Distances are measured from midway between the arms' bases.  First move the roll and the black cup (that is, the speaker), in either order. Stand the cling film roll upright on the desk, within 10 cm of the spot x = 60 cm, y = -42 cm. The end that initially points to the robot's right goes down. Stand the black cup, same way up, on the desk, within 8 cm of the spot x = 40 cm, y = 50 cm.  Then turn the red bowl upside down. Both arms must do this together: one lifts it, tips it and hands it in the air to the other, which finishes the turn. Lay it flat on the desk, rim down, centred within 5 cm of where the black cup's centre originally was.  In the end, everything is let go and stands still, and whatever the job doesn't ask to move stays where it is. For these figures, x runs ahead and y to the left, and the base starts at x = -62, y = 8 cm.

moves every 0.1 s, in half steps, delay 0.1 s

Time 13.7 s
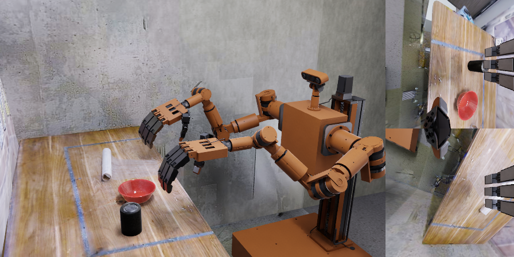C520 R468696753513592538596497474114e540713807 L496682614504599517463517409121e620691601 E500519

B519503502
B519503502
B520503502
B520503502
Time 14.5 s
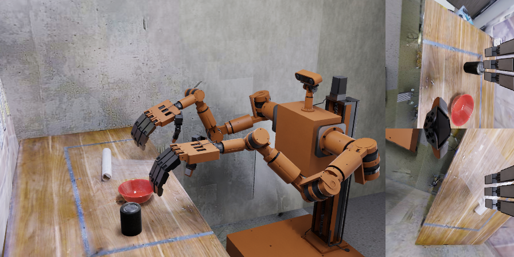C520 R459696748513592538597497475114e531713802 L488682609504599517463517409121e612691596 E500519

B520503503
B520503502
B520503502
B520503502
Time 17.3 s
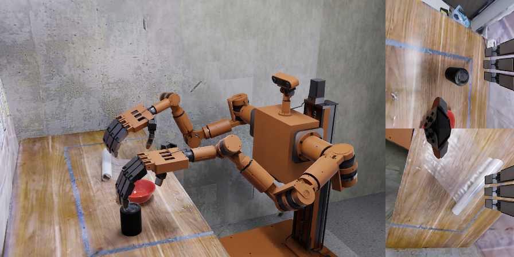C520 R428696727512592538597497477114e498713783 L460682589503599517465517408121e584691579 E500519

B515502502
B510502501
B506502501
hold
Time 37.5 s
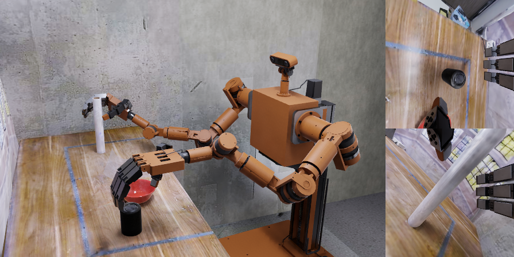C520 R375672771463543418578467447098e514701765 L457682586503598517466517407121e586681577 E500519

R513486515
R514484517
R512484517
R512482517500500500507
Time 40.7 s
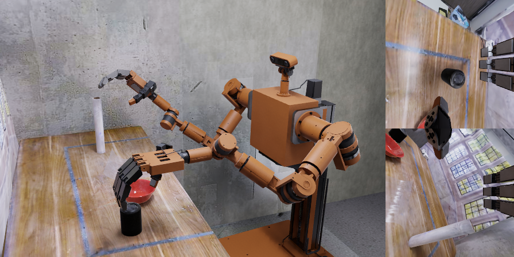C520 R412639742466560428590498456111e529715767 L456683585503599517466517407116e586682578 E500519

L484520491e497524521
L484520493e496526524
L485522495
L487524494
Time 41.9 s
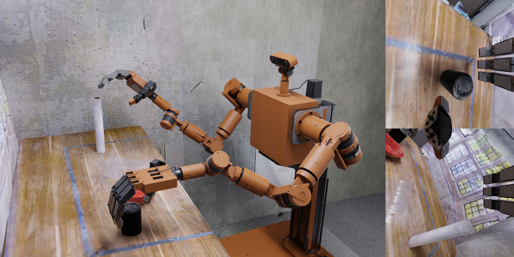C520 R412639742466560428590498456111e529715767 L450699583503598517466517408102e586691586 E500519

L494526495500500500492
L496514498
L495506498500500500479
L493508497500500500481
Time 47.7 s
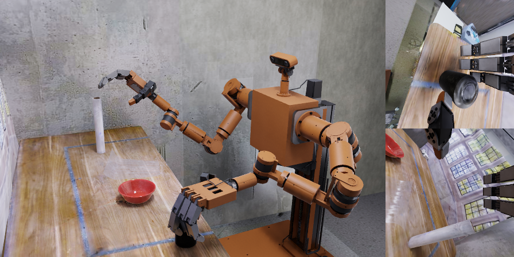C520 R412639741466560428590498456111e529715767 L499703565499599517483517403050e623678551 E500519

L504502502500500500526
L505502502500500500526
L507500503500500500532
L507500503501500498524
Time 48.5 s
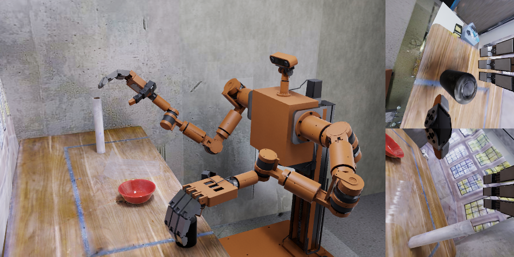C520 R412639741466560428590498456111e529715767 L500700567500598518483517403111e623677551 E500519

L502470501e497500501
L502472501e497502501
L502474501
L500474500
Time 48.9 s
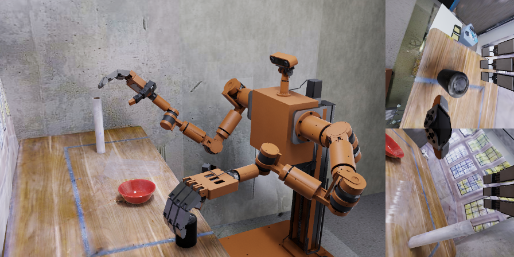C520 R412639741466560428590498456111e529715767 L500694567499598518482517403113e622675550 E500519

L500472500
L500470500
L500470500e495502502
L500472500e494508504
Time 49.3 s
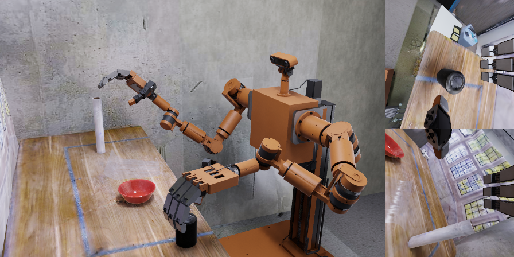C520 R412639741466560428590498456111e529715767 L500688566499599517483517403113e621673550 E500519

L500486500
hold
hold
hold
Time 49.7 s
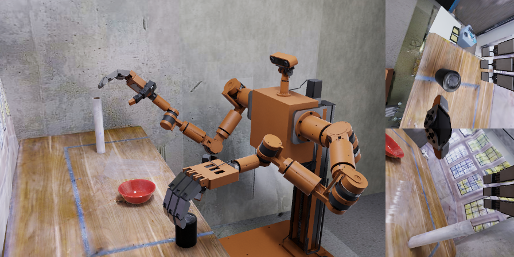C520 R412639741466560428590498456111e528714767 L500685566499598517483517403113e620674550 E500519

hold
R501502478503496499500e497500503
R506506419509484500500e490492498
R517514343517470497500e483482488
R537526277525460494500e479474479
R558550239536454494500e474468475
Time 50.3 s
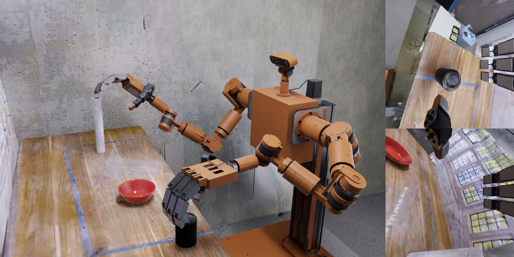C520 R415643713481569430596499473111e526712766 L499685567499598517482517403113e619674550 E500519

R581580225545450492500e470462474
R597614239552452491500e468458473
R601646276560458489500e470458474
R595666323560466488500e471458476
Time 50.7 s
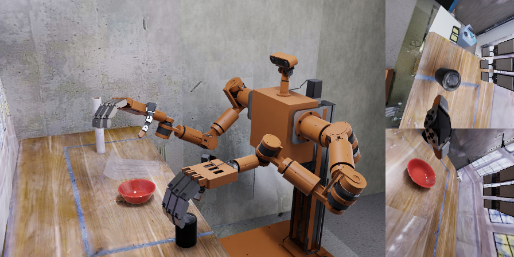C520 R435666658510590457599493508111e520704760 L500685567499598517482517403113e620674550 E500519

R572670379559476491500e476462480
R551654426551484494500e481466485
R530618463539492496500e485474489
R513570486525498498500e490484493
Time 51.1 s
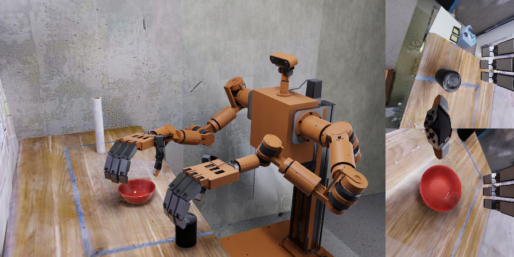C520 R448699639520598495597481517111e516698756 L500685566499598517483517403113e620674550 E500519

R502526496511500501500e497492497
hold
hold
hold
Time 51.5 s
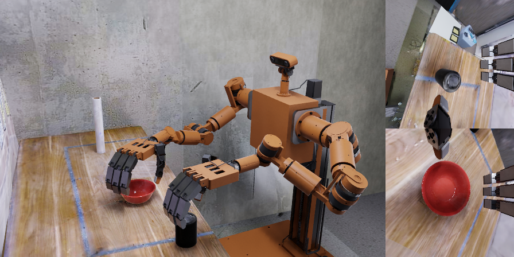C520 R448702638520598499597481516111e515697756 L500685566499598517483517403113e620674550 E500519

hold
R511500505
R522502510
R524506511
R524506511498500499500
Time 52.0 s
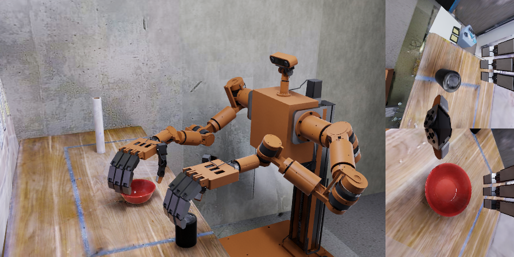C520 R451702640519598499597481516111e517700757 L500685566499598517483517403113e620674550 E500519

R518512508
R511522505
R505526502
R502526501
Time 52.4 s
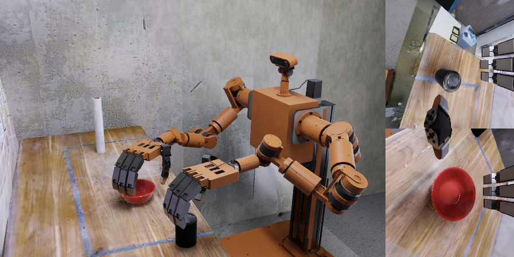C520 R455705641520598498597481517111e520703758 L500685566499598517483517403113e620674550 E500519

R500526500e491506516
R501526498e491506516
R499526502
R499524502
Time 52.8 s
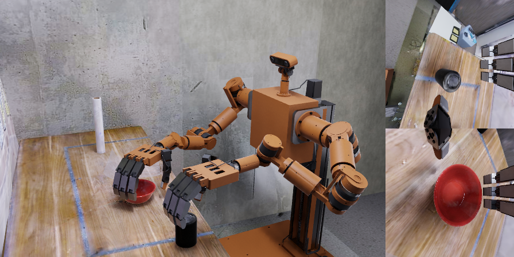C520 R455710641520598498597481517111e519705761 L500685566499598517483517403113e620674550 E500519

R492518507
R485510513
R482502516
R479498517
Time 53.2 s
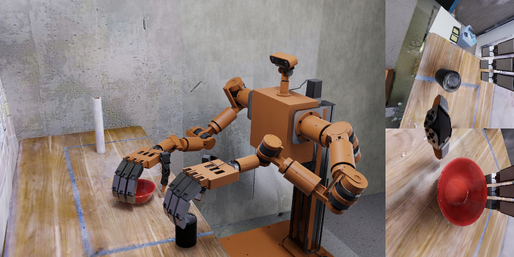C520 R452713643520598497597481517111e517706763 L500685566499598517483517403113e620674550 E500519

R479496517
R482496516
R491498509500500500476
R499500502500500500476
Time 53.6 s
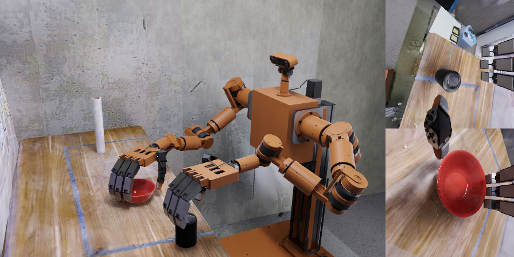C520 R449712646520598497597481517089e515706765 L500685566499598517483517403113e620674550 E500519

hold
hold
hold
hold
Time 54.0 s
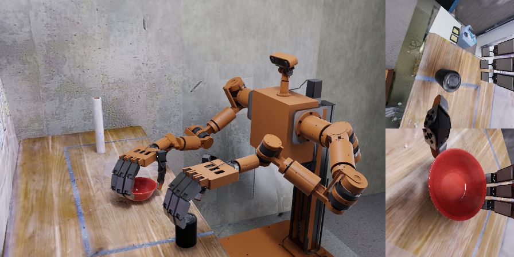C520 R449713646520598498597480517087e515705765 L500685566499598517483517403113e620674550 E500519

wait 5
R500488500
R500476500
R497472501
R497472501
R500472500
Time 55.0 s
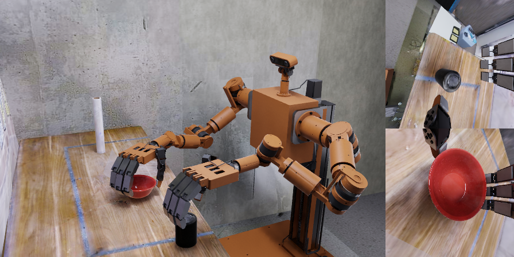C520 R448709646520598498597480516087e515704764 L500685566499598517483517403113e620674550 E500519

R500472500
R500472500
R500472500
R500484500
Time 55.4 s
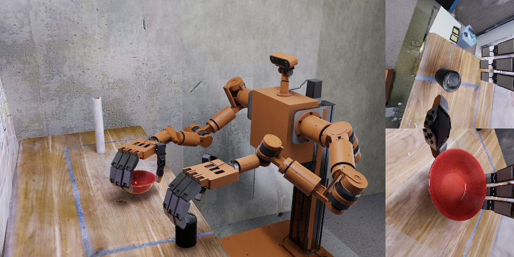C520 R448703646520598498597480516087e514703763 L500685566499598517483517403113e620674550 E500519

R500494500
hold
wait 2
R502496496496500498500e500500500
R506486487488502492500e504504502
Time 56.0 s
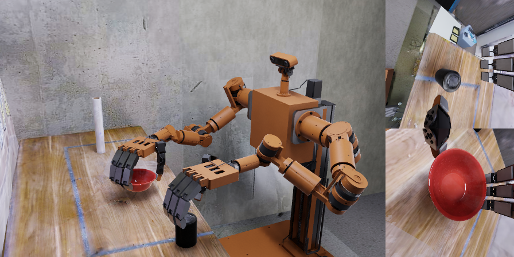C520 R448702646520598497597480516087e514703763 L500685566499598517483517403113e620674550 E500519

R512472479474506484500e510512502
R517456473462510478500e517520506
R519444473453512472500e521526507
R519434478446512469500e525528507
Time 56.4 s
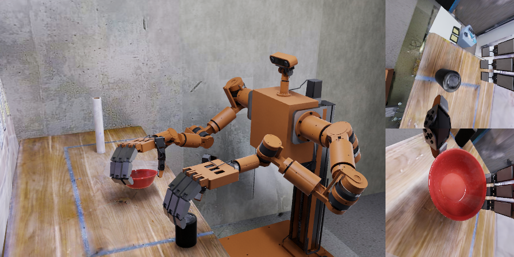C520 R452693641535589471594469517087e517706764 L500685566499598517483517403113e620674550 E500519

R516426490441514466500e529530509
R512420503436514462500e531530510
R502424521437514465500e531528510
R498426534436510462500e530526511
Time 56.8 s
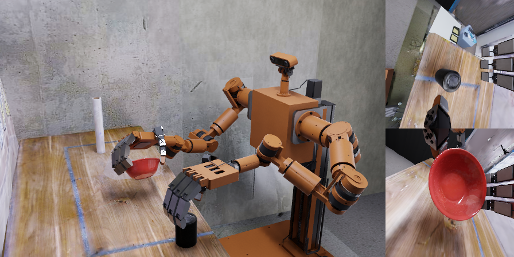C520 R454677641550554432585455526087e523712765 L500685566499598517483517403113e620674550 E500519

R490438546441510466500e531524510
R488452551447512472500e529522509
R490464550457510478500e523518508
R493474541468506483500e517512506
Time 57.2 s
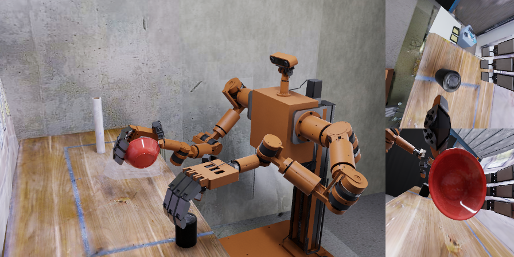C520 R452665651551512415577450539087e529717767 L500685566499598517483517403113e620674550 E500519

R495486526481504489500e510506502
R498494510493502497500e504502502
hold
hold
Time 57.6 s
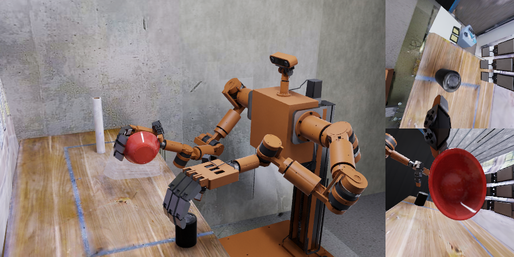C520 R451664654550503413576450542087e530718768 L500685566499598517483517403113e620674550 E500519

hold
hold
L492496503505500502500e495502502
L468482512521496507500e473508512
L437466526542490515500e443516529
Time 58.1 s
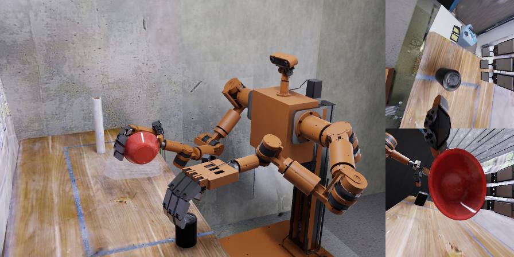C520 R451664654550503413576450542087e530718768 L498684568497597523483523404113e616675553 E500519

L412452543561488521500e418522546
L396442558578486522500e403524563
L389440575595486519500e390522582
L389444594607486516500e388518601
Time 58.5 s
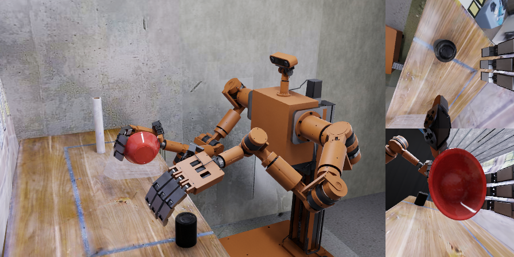C520 R451664654550503413576450542087e530718768 L477673578478568570485569429113e599679565 E500519

L395452610616488511500e393512614
L403466625620490502500e403504621
L417478638618494492500e417494625
L435490648610498486500e431490622
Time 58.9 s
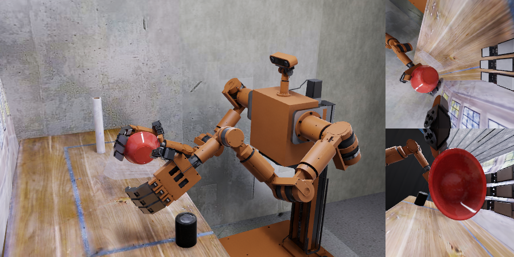C520 R451664654550503413576450542087e530718768 L456665602468491594487599505113e579680588 E500519

L452496649599502481500e449486613
L467502639582506480500e463484595
L481504610559506481500e477486571
L492500567534504487500e487490543
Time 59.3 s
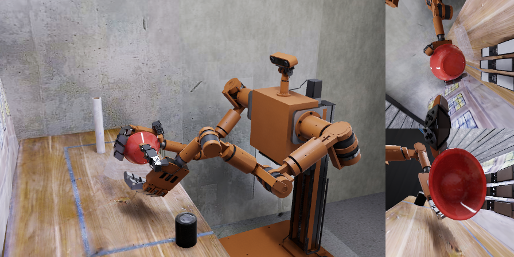C520 R451664654550503413576450542087e530718768 L448665631465442574500579562113e570678607 E500519

L498500528513502495500e496496518
L500500504
hold
hold
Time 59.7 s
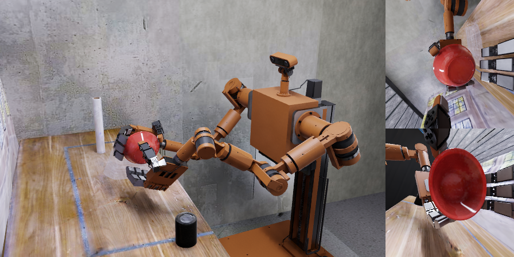C520 R451664655549503413576450541087e531718768 L448665635464439571503575566113e568677611 E500519

hold
L493496510
L490496517
L493496515
L494496513
L493498515500498500500
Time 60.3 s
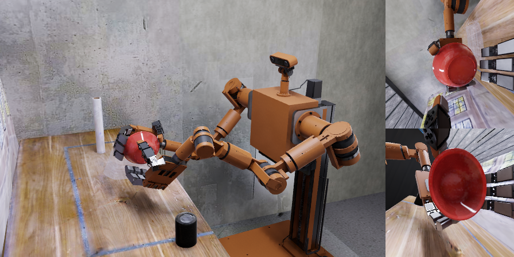C520 R451664655549503413576450541087e531718768 L446665636464439570502575566113e568676613 E500519

L495496515
L495496515
L495498515
L496496514
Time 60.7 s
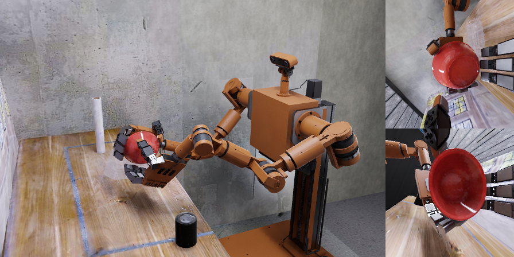C520 R451664655549503413576450541087e531718768 L445664640463439570502575566113e567675614 E500519

L495498511e501494494
L496498509e500494491
L498496510
L498496510
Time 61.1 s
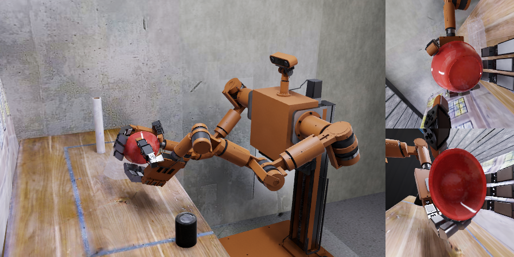C520 R451664655549503413576450541087e531718768 L444664642463439570502575566113e567674614 E500519

L497498507
L497496507
L499498506
L500498504
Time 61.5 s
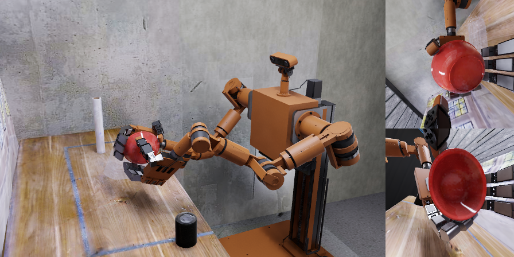C520 R451664655549503413576450541087e531718768 L444664643463439570502575566113e567674615 E500519

L498498504
L498498505
L498498505
L498498505
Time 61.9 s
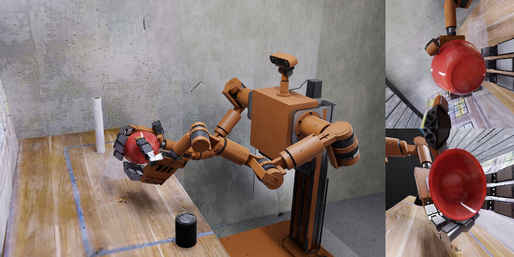C520 R451664655549503413576450541087e531718768 L443663644463439570502575566113e567673615 E500519

L499498506
L499498506
L498498504e501498492
L498498504e501496492
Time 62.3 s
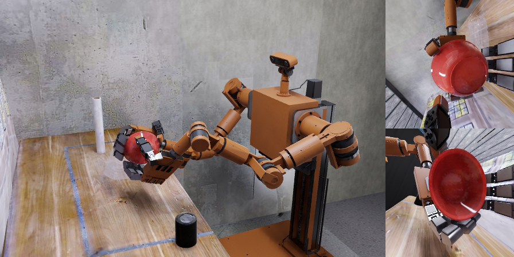C520 R451664655549503413576450541087e531718768 L443663646463439570502575566113e566673615 E500519

L500498504
L498498504
L498498505
hold
